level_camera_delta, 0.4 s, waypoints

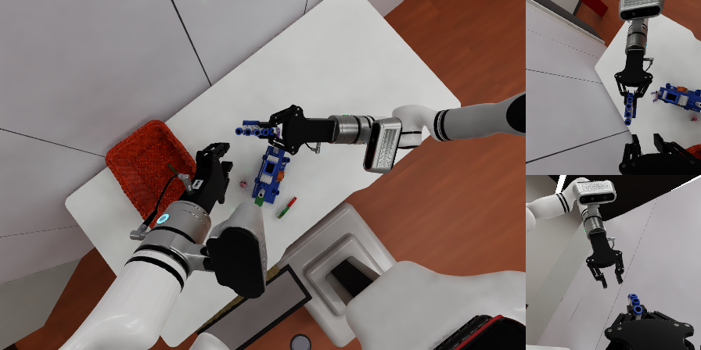R 2 458 124, -95 -29 -8, 7 -45 89, 12. L -64 416 67, 19 74 65, 7 65 -76, 29. Camera 825, 0 100 9, 100 0 0

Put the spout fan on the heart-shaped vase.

R484498488515492497488 L500500500500500500499
